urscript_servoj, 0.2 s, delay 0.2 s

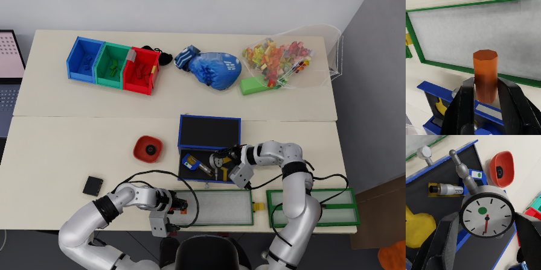R joints -111 -49 133 43 38 -70 21, 328 -37 168, 5 76 -65, 37 59 72, 44. L joints -80 80 -73 -23 15 -43 -43, 205 69 107, 4 -52 -85, 11 85 -51, 17. Camera 63 20 1018, 37 0 -93, 3 -100 2
servoj([-1.9400, -0.8587, 2.3298, 0.7470, 0.6595, -1.2204, 0.3708]) # right
rq_move(117) # right
servoj([-1.3945, 1.3910, -1.2703, -0.4009, 0.2555, -0.7522, -0.7505]) # left
rq_move(203) # left

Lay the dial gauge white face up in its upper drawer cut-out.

servoj([-2.0033, -0.7757, 2.3044, 0.7211, 0.7233, -0.9794, 0.7363]) # right
rq_move(255) # right
servoj([-1.4664, 1.2201, -1.3956, -0.4371, 0.2128, -0.4897, -1.1229]) # left
rq_move(255) # left
